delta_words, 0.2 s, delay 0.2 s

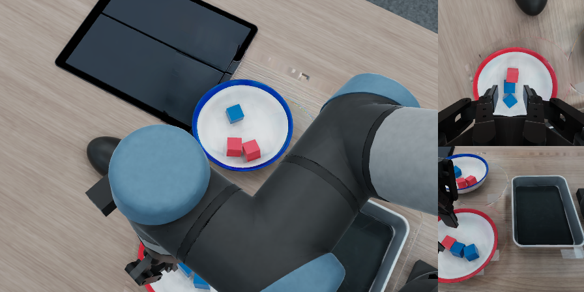R -45 690 144, 1 100 0, 72 -1 70, 36. Camera 765, 0 93 38, 100 0 0

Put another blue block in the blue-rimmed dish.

R right 9 up 4 near 12 tipaway 0 close 1
